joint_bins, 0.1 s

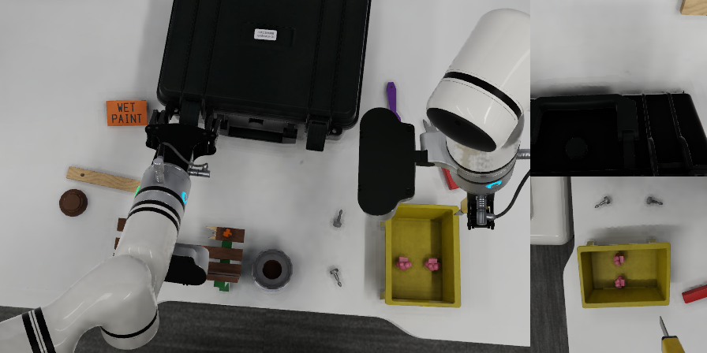R joints 65 87 -126 -83 67 108 -32, 330 -217 243, 0 -28 -96, 100 6 -2, 16. L joints -21 -113 145 84 32 -57 96, 432 133 124, 81 -2 -59, 2 100 0, 49. Camera 156 3 975, 23 2 -97, 10 -99 0

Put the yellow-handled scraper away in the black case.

128 128 128 128 128 128 128 0 128 128 128 128 128 128 128 207
